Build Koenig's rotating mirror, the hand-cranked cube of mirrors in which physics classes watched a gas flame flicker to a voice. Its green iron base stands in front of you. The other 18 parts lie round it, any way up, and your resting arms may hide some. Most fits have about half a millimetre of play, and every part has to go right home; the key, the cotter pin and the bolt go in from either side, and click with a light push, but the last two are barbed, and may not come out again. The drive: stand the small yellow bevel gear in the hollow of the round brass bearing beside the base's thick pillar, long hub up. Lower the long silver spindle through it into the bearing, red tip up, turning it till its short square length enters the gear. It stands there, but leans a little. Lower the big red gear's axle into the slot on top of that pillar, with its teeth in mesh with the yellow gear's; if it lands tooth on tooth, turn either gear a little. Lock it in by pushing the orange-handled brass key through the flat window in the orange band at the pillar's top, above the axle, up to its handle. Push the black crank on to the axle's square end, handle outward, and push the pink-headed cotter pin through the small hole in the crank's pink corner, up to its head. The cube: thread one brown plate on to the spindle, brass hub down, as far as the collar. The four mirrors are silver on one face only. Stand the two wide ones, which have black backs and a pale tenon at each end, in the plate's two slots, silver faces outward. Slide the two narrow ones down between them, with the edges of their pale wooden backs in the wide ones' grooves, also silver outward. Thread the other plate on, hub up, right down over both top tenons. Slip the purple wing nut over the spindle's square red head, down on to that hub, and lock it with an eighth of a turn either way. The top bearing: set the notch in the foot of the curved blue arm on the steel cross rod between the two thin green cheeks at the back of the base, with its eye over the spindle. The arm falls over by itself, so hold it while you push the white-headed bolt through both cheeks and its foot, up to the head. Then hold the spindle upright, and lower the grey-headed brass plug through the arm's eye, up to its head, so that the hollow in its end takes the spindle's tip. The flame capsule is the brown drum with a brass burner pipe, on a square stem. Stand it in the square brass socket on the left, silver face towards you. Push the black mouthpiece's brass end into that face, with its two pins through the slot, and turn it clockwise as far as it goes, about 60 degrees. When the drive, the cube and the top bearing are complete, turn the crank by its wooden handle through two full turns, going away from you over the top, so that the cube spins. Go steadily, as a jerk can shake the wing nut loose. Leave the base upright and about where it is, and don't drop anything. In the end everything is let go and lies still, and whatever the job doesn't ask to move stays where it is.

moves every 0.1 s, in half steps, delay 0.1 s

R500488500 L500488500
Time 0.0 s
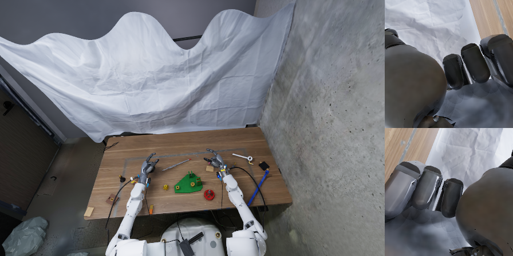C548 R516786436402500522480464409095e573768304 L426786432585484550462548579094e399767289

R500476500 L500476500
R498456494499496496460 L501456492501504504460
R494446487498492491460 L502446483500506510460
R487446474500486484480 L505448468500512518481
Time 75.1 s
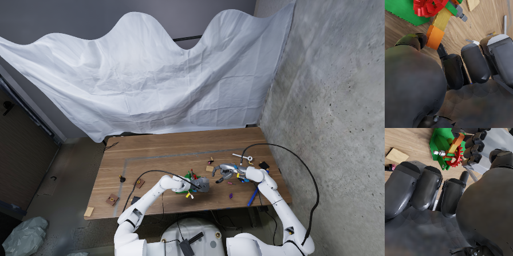C548 R529769383448577462528473408043e609735288 L508803384495587549598494521018e409757319

L500500500
L500500500
hold
hold
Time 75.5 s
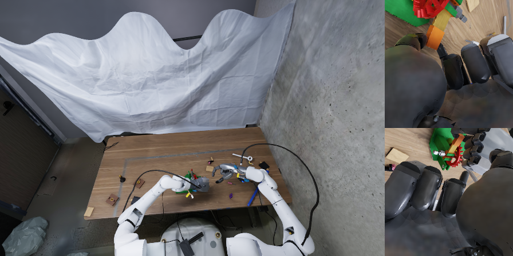C548 R529769383448577462528473408043e609735288 L508803385494587549598494521018e409757319

hold
L500500503
L499500506
L499500511
L497500515
L500500500
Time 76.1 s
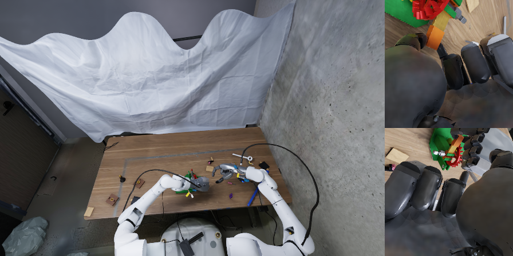C548 R529769383448577462528473408043e609735288 L508803386495587549598494521018e409756320

L500500500
hold
hold
hold
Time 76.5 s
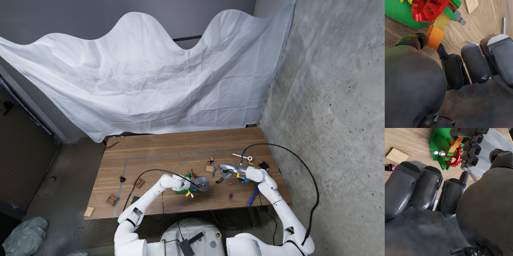C548 R529769383448577462528473408043e609735288 L508803386494587549598494521018e409756320

hold
L498500504
L498500507
L497500513
L495500517
L496500511
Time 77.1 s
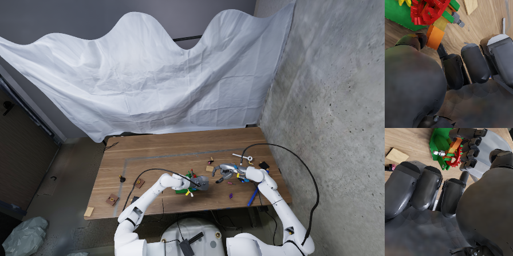C548 R529769383448577462528473408043e609735288 L507803388495587549598494521018e409756321

L498500507
L496500508
L498500507
L498500507
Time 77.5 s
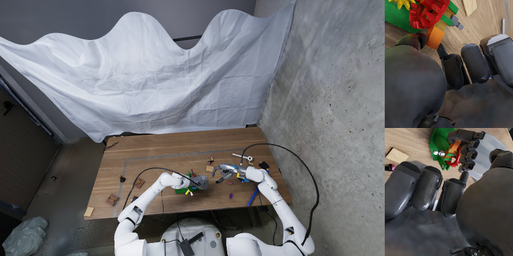C548 R529769383448577462528473408043e609735288 L507803389495587549598494521018e409755322

L498500504
hold
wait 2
L498500501502498499514
L498500501502498499513
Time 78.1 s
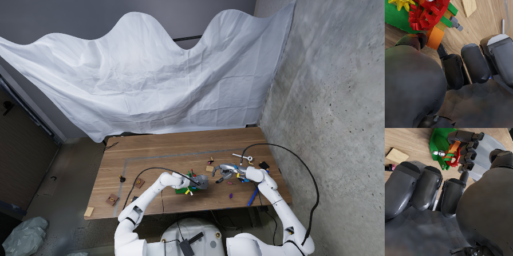C548 R529769383448577462528473408043e609735288 L507803389495587549598494521018e409755322

L498500501500498500511
hold
hold
hold
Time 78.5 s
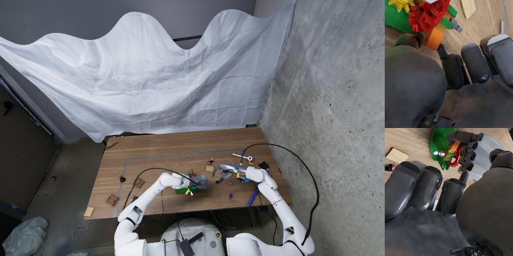C548 R529769383448577462528473408044e609735288 L507803390494586550597494522026e409755321

hold
L502502490
L505502481
L508502475
L506502479
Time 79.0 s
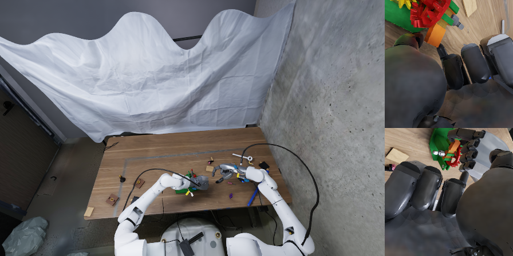C548 R529769383448577462528473408044e609735288 L507803388494587550597494522026e409756320

L502502483
L502502483
L501502489
L502508493500502500473
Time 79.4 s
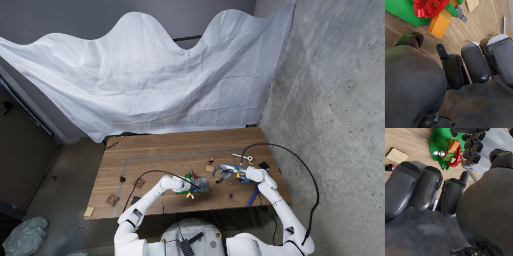C548 R529769383448577462528473408044e609735288 L508803384494587550597494522026e409757319

L501512494500502500473
L499512496498500501494
L499508496
L500504497
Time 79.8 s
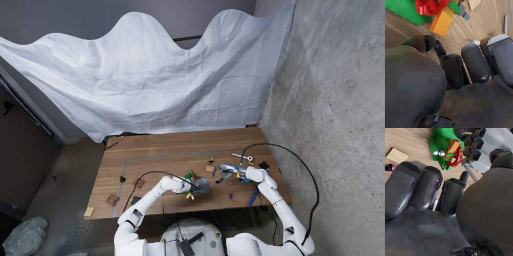C548 R529769383448577462528473408044e609735288 L508804384494587550598494521000e409757318

L502502496
L502502496
L502502496
L502502496
L502502496
L502502496
hold
L500500503
